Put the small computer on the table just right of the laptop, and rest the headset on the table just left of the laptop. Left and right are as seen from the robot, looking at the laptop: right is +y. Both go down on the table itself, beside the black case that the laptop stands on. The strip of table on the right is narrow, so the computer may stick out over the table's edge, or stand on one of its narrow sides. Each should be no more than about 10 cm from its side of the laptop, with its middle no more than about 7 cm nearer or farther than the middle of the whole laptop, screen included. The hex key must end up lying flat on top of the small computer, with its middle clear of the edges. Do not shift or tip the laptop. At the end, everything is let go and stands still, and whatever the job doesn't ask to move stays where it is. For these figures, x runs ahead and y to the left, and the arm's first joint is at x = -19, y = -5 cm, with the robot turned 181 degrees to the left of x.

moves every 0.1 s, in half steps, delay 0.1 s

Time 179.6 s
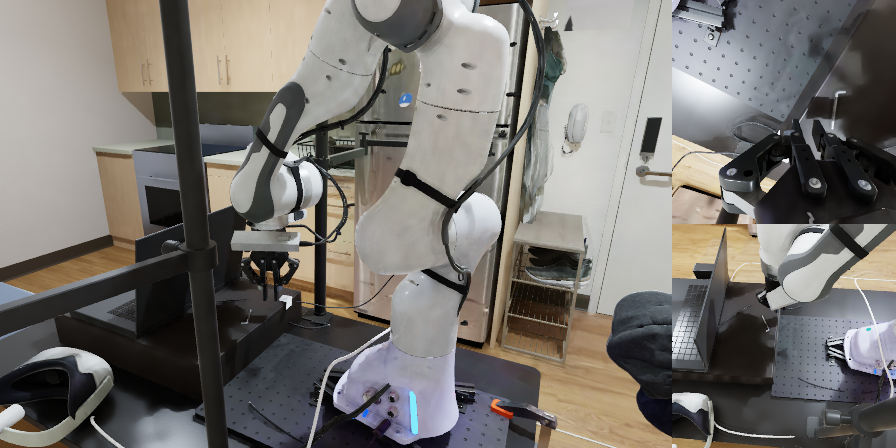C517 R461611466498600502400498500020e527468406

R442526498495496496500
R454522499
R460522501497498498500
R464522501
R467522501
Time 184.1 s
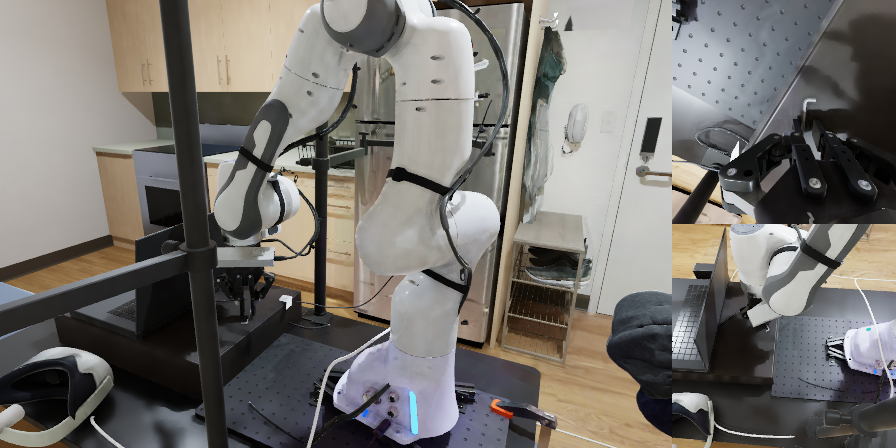C517 R449620465500600500400500496020e517472420

R504516495
R504516495
R500500500
R500500500
hold
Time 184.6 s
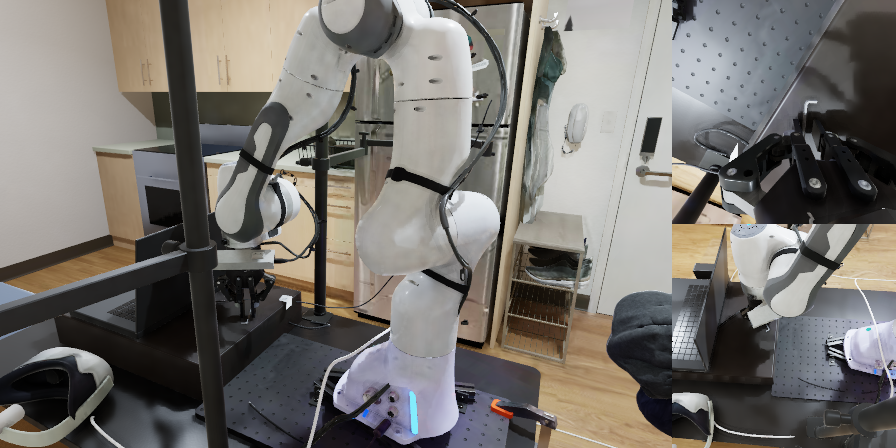C517 R450621465500600501400500496020e516472421

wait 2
R500502500
hold
R500506500
R500508500500500500495
R500510500500500500495
R498512499500500500491
R498512499500500500495
R500512497500500500491
R500510497
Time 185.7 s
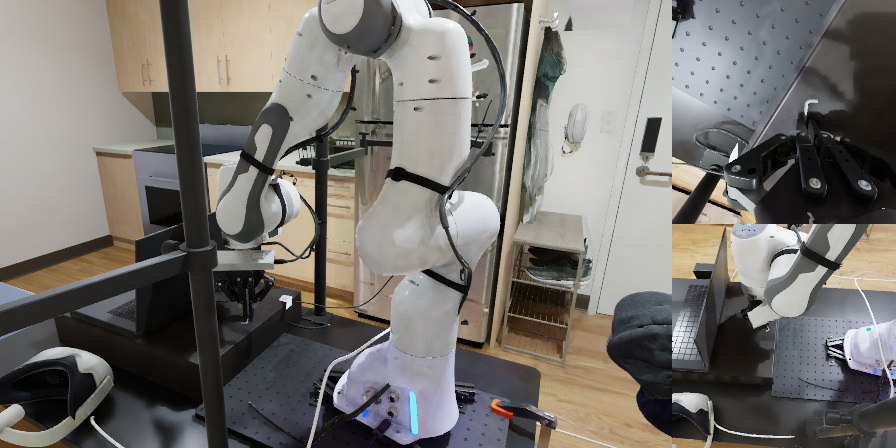C517 R450622465500600501400500496009e516472421

R500508497500500500491
R500510497
R500510497
R500512497
R500514497
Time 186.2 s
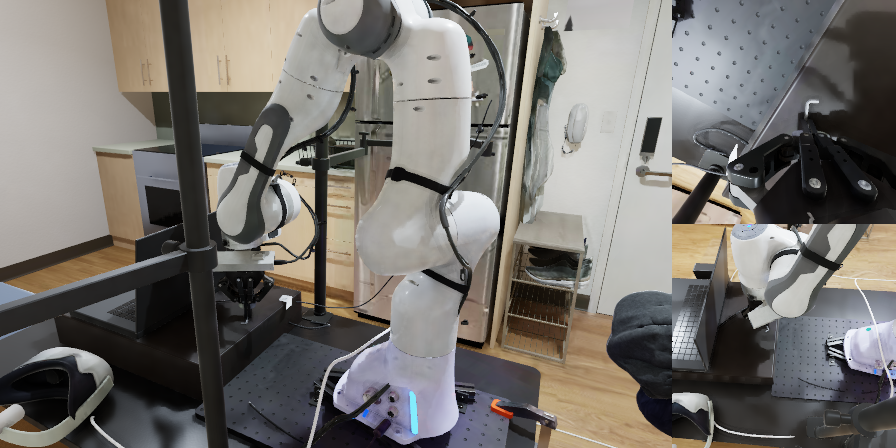C517 R449622465500600501400500496003e516472422

R500516497
R500516497
R500516497
R501516496
R501518496
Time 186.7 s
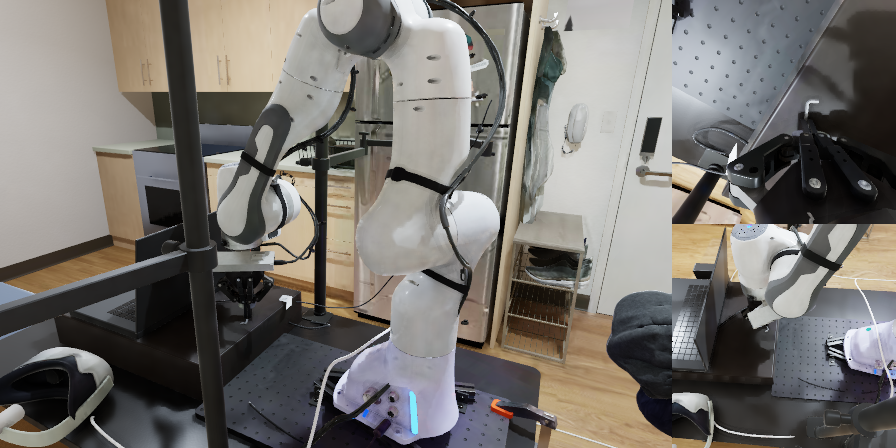C517 R449622466500600502400500496003e516472421

R500500500500500500498
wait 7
R506468499
R510436500
R516404499500502500498
R520382497501504498498
R523366499501512498498
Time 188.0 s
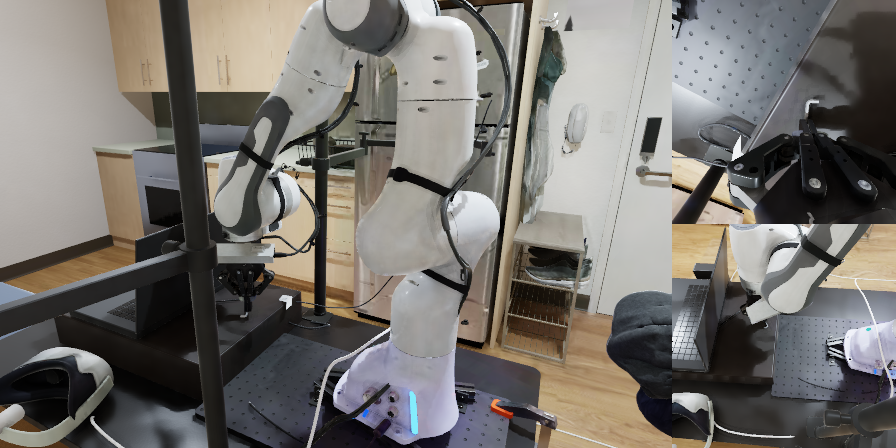C517 R450614467500600502400500499003e520470415

R524360500500520500498
R523358506498530499498
R523360512497540500498e550500393
R524364518497548500498e538504407
R524368522497552500498
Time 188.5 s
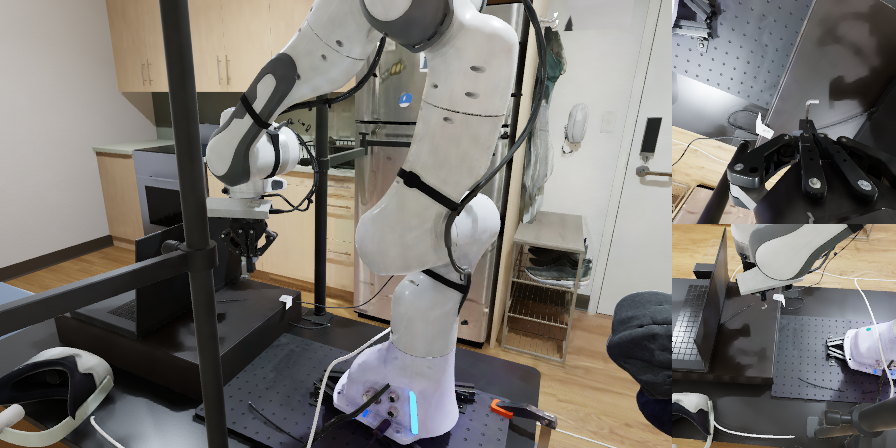C517 R453590470500600502402499518003e530468399

R522370521497554500498
R517372517496554499498
R510380520496556499498
R505386524496556499498
R497400532494556501498
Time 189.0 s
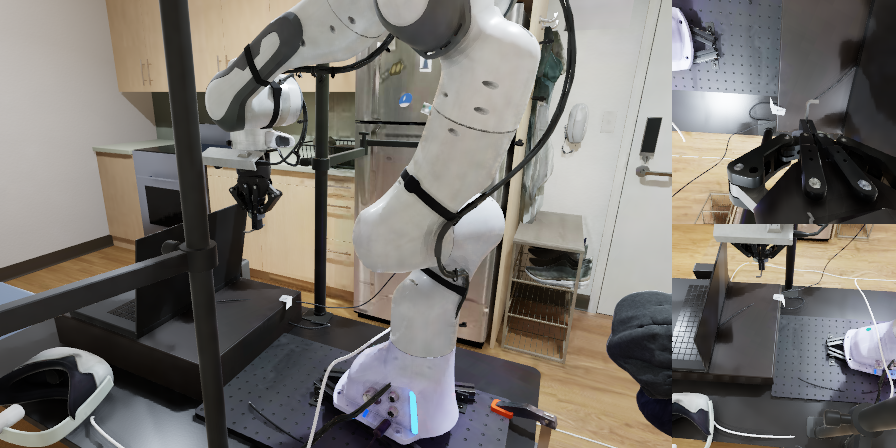C517 R456569476500600503412499547003e534469390

R492410539494554501498
R482426546494554501498
R473436554493554500498
R463452562494554498498
R457462570492554497498
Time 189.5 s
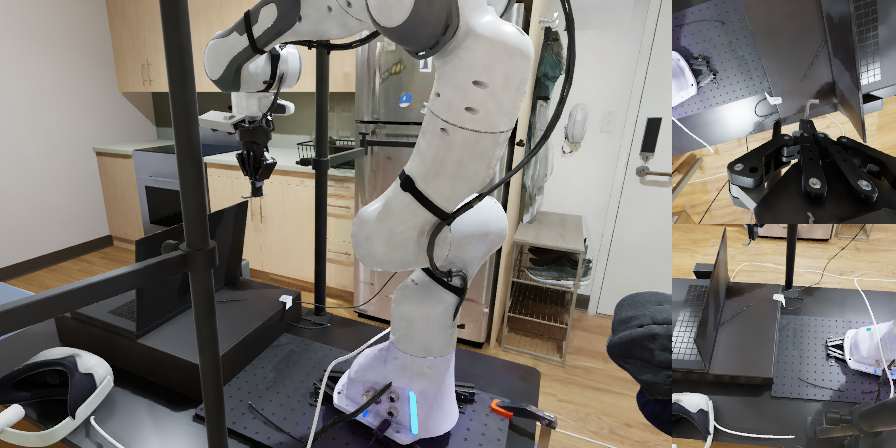C517 R454553485498600503436497577003e531469393

R449474577492554497498
R445482583492554497498
R455488562492538497498
R453492562491536499498
R450492565493540500498
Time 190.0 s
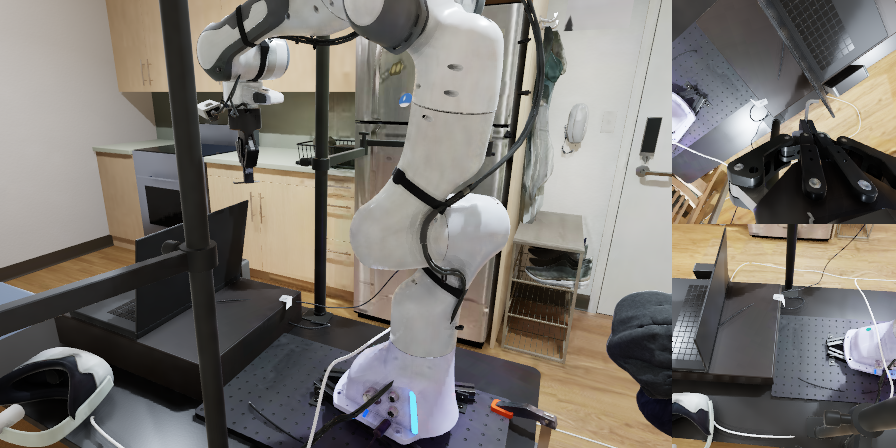C517 R446550499499600502462497592003e526469407

R460490552494532498498
R455492559494534498498
R450490565494540498498
R457492553494532498498
R452494559493536500498
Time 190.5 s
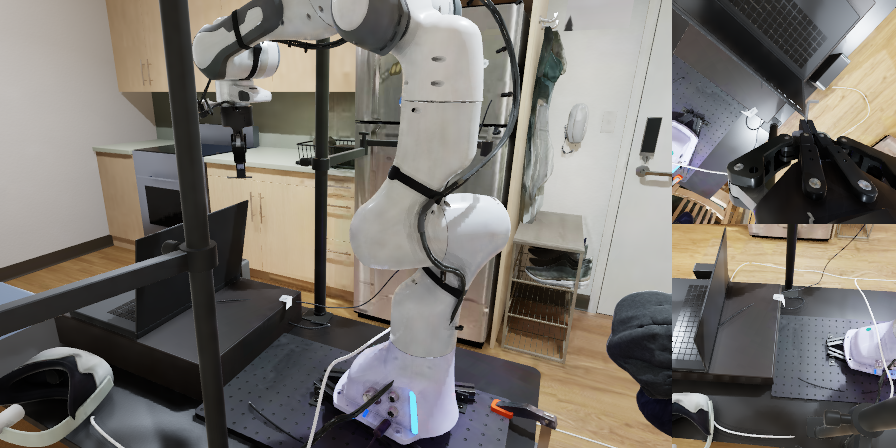C517 R440549509500600503482497598003e522470419

R449496567493540500498
R456494554493532500498
R449506557494534501498
R445516562494538501498
R454516550494532501498
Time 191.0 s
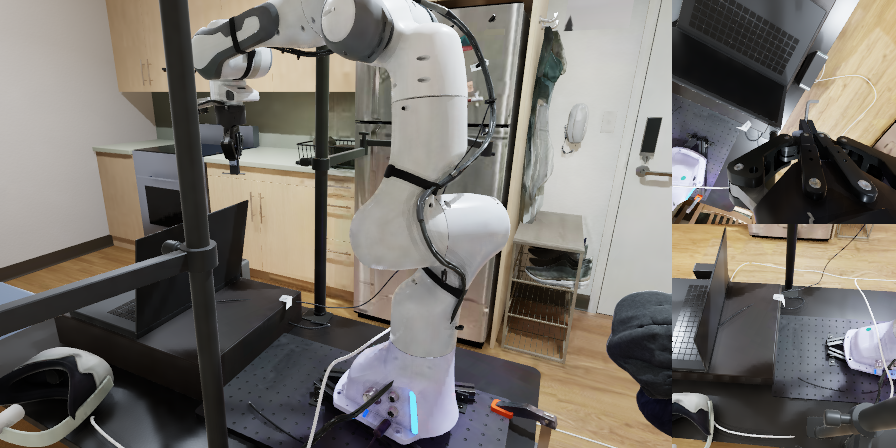C517 R433549521500600503508497600003e517476434

R455534549493530500498
R458550548493530500498
R459560547494532501498
R462576539496526499498
R465584534497522500498
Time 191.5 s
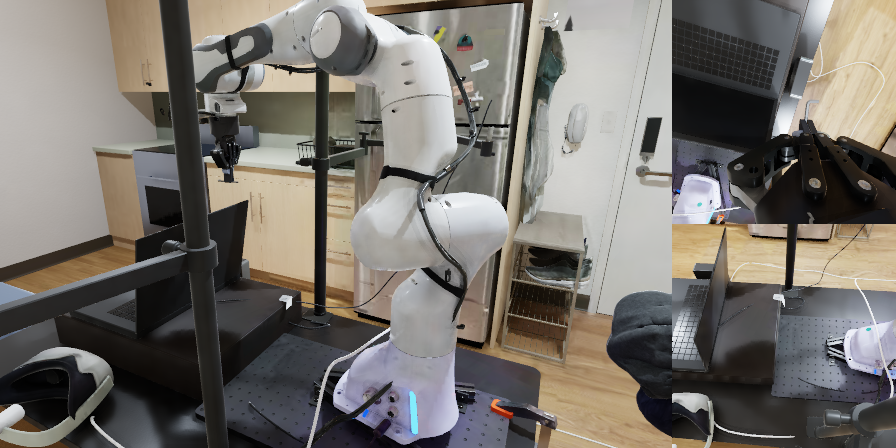C517 R427559529501600501527499596003e512482445

R467590528499518502498
R475566521499512502498
R477566518499510502498e469524515
R480570518500510503498e467522511
R477574515499512504498
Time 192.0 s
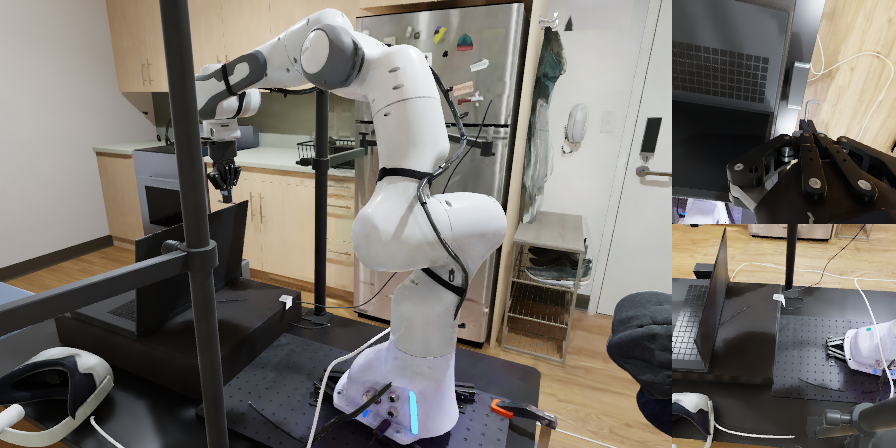C517 R425573533502600500535499594003e509488450

R475564507498510503498
R480562503496510505498
R483554503496508505498
R485546504496508505498
R487540501498506503498e482512501
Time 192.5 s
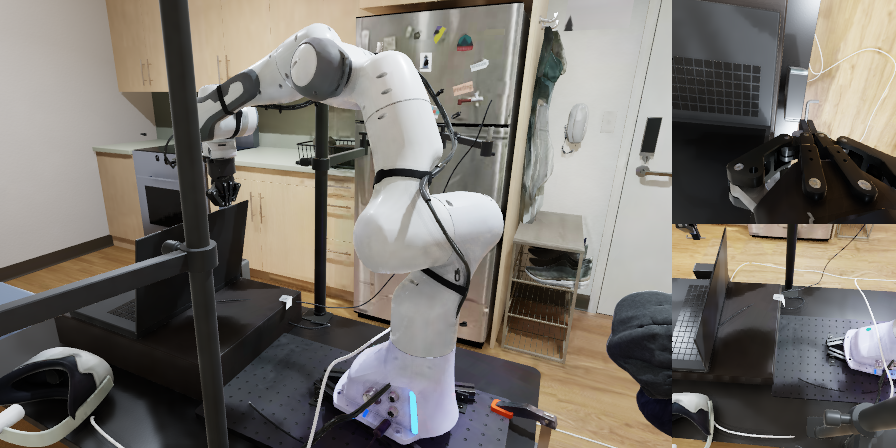C517 R422585536502600501540499592003e504492453

R487534501498506503498e481510499
R485528497499506504498
R484524495498504506498
R486522495496504505498
R491522496496504505498
